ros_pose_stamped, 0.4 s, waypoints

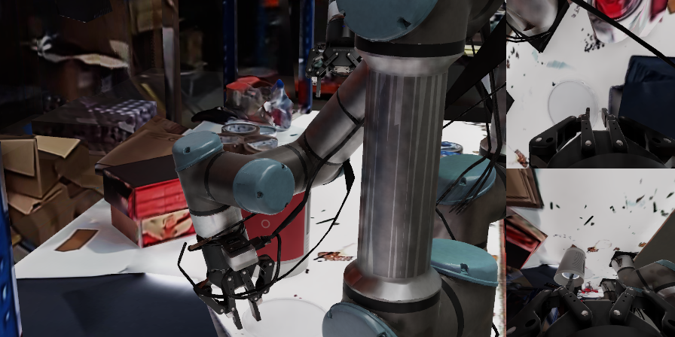R 253 -403 297, -9 64 -76, -99 -13 0, 87. L 316 78 36, -19 -16 -97, 76 61 -25, 29. Camera 6 1125 670, 26 -91 -33, -96 -27 0
right_pose: {position: {x: 0.2532, y: -0.4032, z: 0.2971}, orientation: {x: -0.705, y: 0.620, z: 0.260, w: 0.227}}
right_gripper: {position: 0.0872}
left_pose: {position: {x: 0.3163, y: 0.0778, z: 0.0356}, orientation: {x: -0.429, y: -0.894, z: 0.113, w: 0.054}}
left_gripper: {position: 0.0289}

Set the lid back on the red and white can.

right_pose: {position: {x: 0.2511, y: -0.4067, z: 0.2972}, orientation: {x: -0.705, y: 0.619, z: 0.260, w: 0.228}}
right_gripper: {position: 0.0876}
left_pose: {position: {x: 0.3158, y: 0.0778, z: 0.0215}, orientation: {x: -0.429, y: -0.894, z: 0.112, w: 0.054}}
left_gripper: {position: 0.0284}
